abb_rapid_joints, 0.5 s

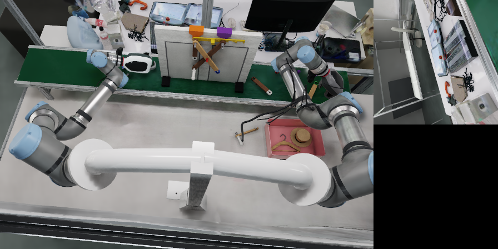R joints 76 -30 36 72 -85 -13, 669 -726 278, 47 -11 -87, -44 -89 -12, 39, tips -35 102 203, -33 157 203, -24 122 123, -46 121 109, -64 115 91. L joints -72 -125 -76 -18 144 164, 812 331 240, 56 -12 -82, -21 -98 0, 46, tips 39 100 199, 35 160 201, 26 121 119, 47 120 105, 66 113 87. Camera -203 24 1623, 40 3 -92, 8 -100 0
T_ROB_R: MoveAbsJ [75.9,-29.5,35.8,71.7,-85.3,-12.5], vmax, fine, tool0;
T_ROB_R: g_MoveTo 38.9;
T_ROB_R: Set_thumb [-34.7,102.1,202.6];
T_ROB_R: Set_index [-33.0,156.7,203.4];
T_ROB_R: Set_middle [-24.3,121.6,123.2];
T_ROB_R: Set_ring [-45.5,121.0,108.8];
T_ROB_R: Set_little [-63.9,115.1,90.6];
T_ROB_L: MoveAbsJ [-71.5,-125.3,-76.2,-18.1,143.7,164.0], vmax, fine, tool0;
T_ROB_L: g_MoveTo 46.1;
T_ROB_L: Set_thumb [39.0,100.0,199.2];
T_ROB_L: Set_index [35.2,160.1,200.5];
T_ROB_L: Set_middle [26.1,121.0,119.4];
T_ROB_L: Set_ring [47.4,119.9,105.2];
T_ROB_L: Set_little [65.7,113.3,87.2];

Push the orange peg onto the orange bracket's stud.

T_ROB_R: g_MoveTo 46.0;
T_ROB_R: Set_thumb [-34.7,102.2,202.6];
T_ROB_R: Set_index [-33.1,156.2,203.2];
T_ROB_R: Set_middle [-24.3,121.6,123.1];
T_ROB_R: Set_little [-64.0,115.0,90.7];
T_ROB_L: MoveAbsJ [-71.3,-125.3,-76.3,-18.2,143.7,164.0], vmax, fine, tool0;
T_ROB_L: g_MoveTo 54.3;
T_ROB_L: Set_thumb [39.0,100.7,198.9];
T_ROB_L: Set_index [35.3,159.4,200.3];
